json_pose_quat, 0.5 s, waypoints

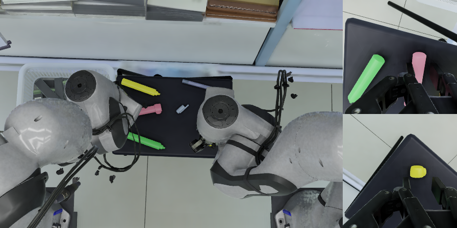R 201 -104 -208, 0 -1 -100, -60 80 -1, 38. L 276 118 -241, 4 -19 -98, 98 21 0, 30. Camera -3 -18 1145, 19 1 -98, 0 -100 -1
{"right": {"position": [0.201, -0.104, -0.208], "rotation": [0.001, 0.314, -0.949, 0.006], "gripper": 0.038}, "left": {"position": [0.276, 0.118, -0.241], "rotation": [0.078, 0.625, 0.774, -0.062], "gripper": 0.030}}

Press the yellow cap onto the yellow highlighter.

{"right": {"position": [0.197, -0.109, -0.205], "rotation": [0.001, 0.310, -0.951, 0.002]}, "left": {"rotation": [0.079, 0.624, 0.775, -0.063]}}
